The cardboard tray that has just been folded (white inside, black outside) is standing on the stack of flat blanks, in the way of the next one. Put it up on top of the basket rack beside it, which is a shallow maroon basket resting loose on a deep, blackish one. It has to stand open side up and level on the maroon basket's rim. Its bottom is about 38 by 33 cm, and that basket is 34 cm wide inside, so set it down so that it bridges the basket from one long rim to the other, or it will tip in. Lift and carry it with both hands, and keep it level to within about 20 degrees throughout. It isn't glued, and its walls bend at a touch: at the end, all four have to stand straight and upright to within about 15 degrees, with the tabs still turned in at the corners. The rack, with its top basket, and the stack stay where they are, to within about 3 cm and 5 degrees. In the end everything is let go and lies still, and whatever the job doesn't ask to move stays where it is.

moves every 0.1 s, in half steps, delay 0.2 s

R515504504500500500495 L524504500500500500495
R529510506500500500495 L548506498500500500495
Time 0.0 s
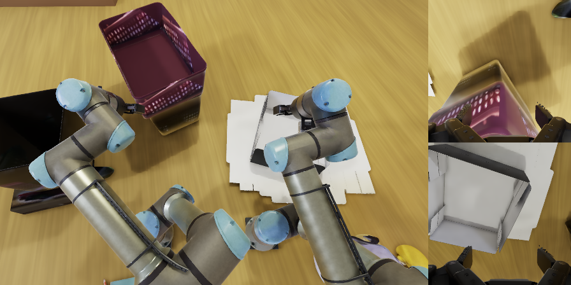C561 R572666374502587548400502500088 L421666377502587549400501502088

R553520511502502499490 L586512500502502499491
R564524513503502500495 L604516501503502500495
R580530516504504499490 L634524505504504499491
R587534519506504501495 L648528504506506501495
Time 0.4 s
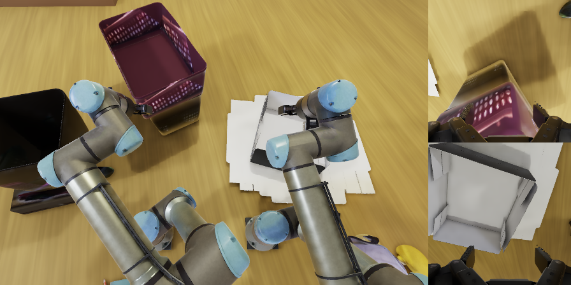C561 R579669376503587549400502501078 L434668377503587550400502502078

R591538521507508500491 L656532508509508499490
R591538521509508499495 L657534513509508499495
R588540520510510497491 L655538517510508497490
R588542520510510497494 L655540517510510497495
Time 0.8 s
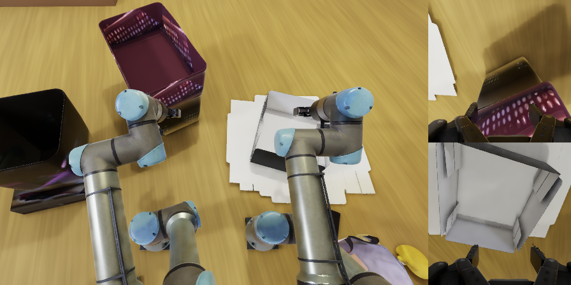C561 R595675379505585553400502506069 L461673378505584554400502506068

R587544521512510499490 L653544518512510499491
R586544520512510499494 L653544521512510499495
R584546521513512501490 L652548524512512499491
R581548520512512499495 L651550525513512498494
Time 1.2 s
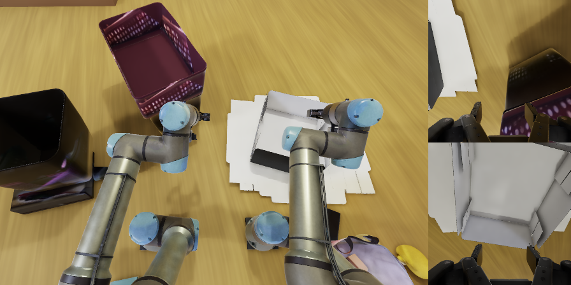C561 R611682383509580559401503512059 L489680382509580560401502512059

R582552522513512498490 L649556526513512498490
R580554522513512498495 L649558526513512498495
R580558522514512499491 L646562528513512498491
R578560523513512501495 L644562529514512499495
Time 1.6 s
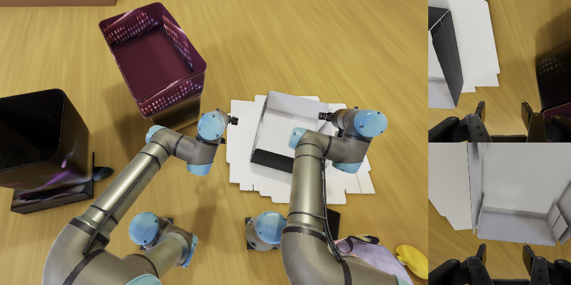C561 R626691387515575564402502520049 L516690386515574565402502520049

R576570524512512499500 L639572533514510499495
R573576526512512499500 L637578532513512498500
R562576524509508499500 L615576530510508497500
R551572523507506500500 L596572527507508500500
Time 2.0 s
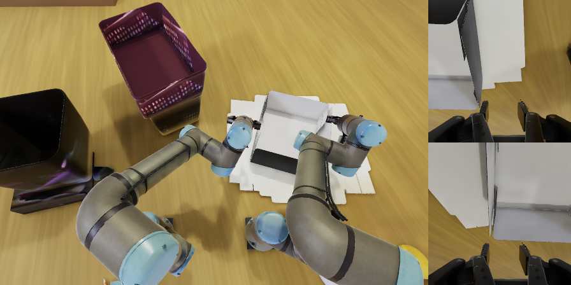C561 R640703392520570569404501527044 L541703392520568570404500527044

R534560517 L564558521
R525552514 L546550516
R512528506 L522526506
R505512504 L511512505
